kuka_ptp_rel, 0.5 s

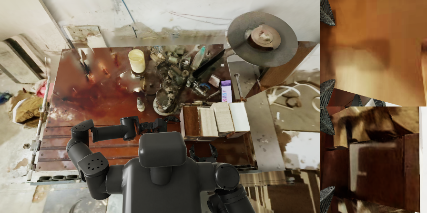R joints 79 -21 3 -136 -9 -18 -17, 197 -244 56, 93 0 -38, 0 -100 -1, 92. L joints -54 41 -100 -107 43 -7 -11, 280 -148 49, 1 -96 -27, -100 -1 0, 95. Camera -10 -4 1156, 38 0 -93, -4 -100 -1

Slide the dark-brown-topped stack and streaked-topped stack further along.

R: PTP_REL {A1 -2.17, A2 -0.55, A3 2.42, A4 0.47, A5 0.88, A6 1.03, A7 -3.49}
R: GRIP(92.0)
L: PTP_REL {A1 1.39, A2 -0.44, A3 1.78, A4 0.13, A5 -0.63, A6 1.11, A7 -0.51}
